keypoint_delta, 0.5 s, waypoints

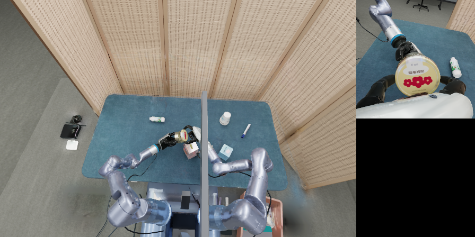R 60 1008 453, -87 49 5, -3 -15 99, 74, tips -1 85 131, -10 146 143, -21 78 98, -34 85 78, -49 82 68. L 14 1035 449, 86 -50 -5, 31 46 83, 73, tips -11 79 134, 0 142 143, 12 80 93, 28 85 80, 45 83 72. Camera 1208, 1 87 50, 100 -2 0

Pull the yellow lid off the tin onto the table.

R550453538600585514585600470t500500500i500500500 L499499501493491483507510517t500499500i500500500
